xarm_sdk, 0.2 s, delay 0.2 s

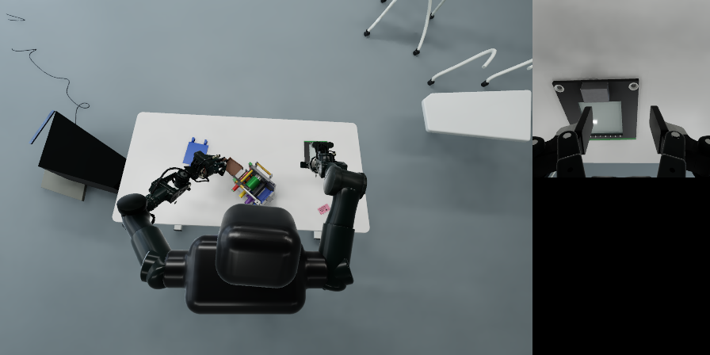R 467 -271 89, 31 -1 -95, 3 100 0, 56. L 487 155 84, 58 -50 -64, -65 -76 0, 17. Camera 10 -45 1283, 31 0 -95, 2 -100 1
right.set_servo_cartesian([466.5, -270.5, 89.4, -179.9, 18.1, 178.4])
right.set_gripper_position(541)
left.set_servo_cartesian([487.4, 155.0, 84.5, 179.7, -49.9, -40.2])
left.set_gripper_position(161)

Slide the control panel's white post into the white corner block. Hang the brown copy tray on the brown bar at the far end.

right.set_servo_cartesian([480.8, -292.5, 75.6, -180.0, 19.1, 179.5])
right.set_gripper_position(542)
left.set_servo_cartesian([487.1, 152.4, 86.0, 179.7, -50.0, -40.6])
left.set_gripper_position(0)
